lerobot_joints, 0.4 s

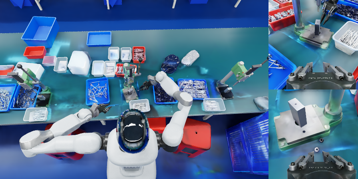R joints 0 61 -57 50 30 -5 -60, 593 -99 29, 2 60 -80, 100 -4 0, 22. L joints -41 5 117 -129 -63 15 1, 370 186 137, 53 -53 -67, -71 -71 0, 27. Camera -143 11 1407, 47 -3 -88, -3 -100 2
{"right_j1.pos": -0.5, "right_j2.pos": 61.3, "right_j3.pos": -57.3, "right_j4.pos": 49.6, "right_j5.pos": 30.5, "right_j6.pos": -4.6, "right_j7.pos": -60.2, "right_grip.pos": 21, "left_j1.pos": -40.8, "left_j2.pos": 4.6, "left_j3.pos": 116.7, "left_j4.pos": -128.8, "left_j5.pos": -62.6, "left_j6.pos": 15.4, "left_j7.pos": 0.8, "left_grip.pos": 27}

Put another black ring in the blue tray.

{"right_j1.pos": -1.9, "right_j2.pos": 63.9, "right_j3.pos": -57.6, "right_j4.pos": 47.0, "right_j5.pos": 30.1, "right_j6.pos": -3.6, "right_j7.pos": -59.1, "right_grip.pos": 21, "left_j1.pos": -40.8, "left_j2.pos": 4.6, "left_j3.pos": 116.7, "left_j4.pos": -128.8, "left_j5.pos": -62.6, "left_j6.pos": 15.4, "left_j7.pos": 0.8, "left_grip.pos": 28}
